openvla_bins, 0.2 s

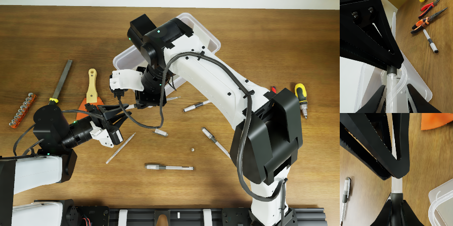R -77 -23 645, -39 51 77, -13 -86 50, 10. L -119 -7 648, 84 -43 33, 24 85 47, 20. Camera 747, 1 -36 -93

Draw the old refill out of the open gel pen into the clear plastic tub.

128 130 125 134 149 140 0 129 129 128 128 129 130 52
